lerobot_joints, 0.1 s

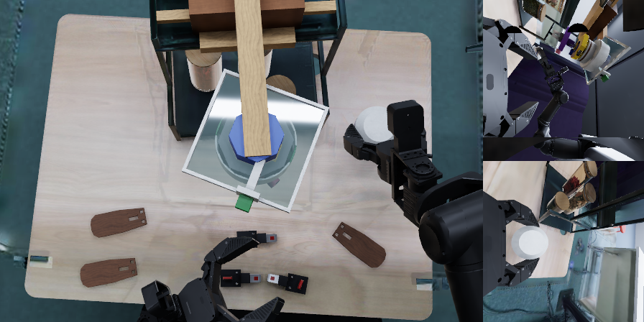R joints 1 -20 11 -116 -30 64 -12, 473 -180 109, 60 17 -78, 26 -97 0, 84. L joints 22 21 -38 -75 44 -52 -52, 201 -3 201, 52 -80 30, -83 -39 39, 108. Camera 167 53 1206, 20 1 -98, 6 -100 0
{"right_j1.pos": 1.4, "right_j2.pos": -20.0, "right_j3.pos": 10.9, "right_j4.pos": -116.1, "right_j5.pos": -30.4, "right_j6.pos": 64.4, "right_j7.pos": -11.6, "right_grip.pos": 78, "left_j1.pos": 22.1, "left_j2.pos": 20.9, "left_j3.pos": -38.4, "left_j4.pos": -74.8, "left_j5.pos": 43.7, "left_j6.pos": -52.1, "left_j7.pos": -52.0, "left_grip.pos": 100}

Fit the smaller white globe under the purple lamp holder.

{"right_j1.pos": 1.4, "right_j2.pos": -20.0, "right_j3.pos": 10.9, "right_j4.pos": -116.1, "right_j5.pos": -30.4, "right_j6.pos": 64.4, "right_j7.pos": -11.6, "right_grip.pos": 65, "left_j1.pos": 21.8, "left_j2.pos": 20.2, "left_j3.pos": -39.2, "left_j4.pos": -74.1, "left_j5.pos": 44.5, "left_j6.pos": -51.7, "left_j7.pos": -53.2, "left_grip.pos": 100}
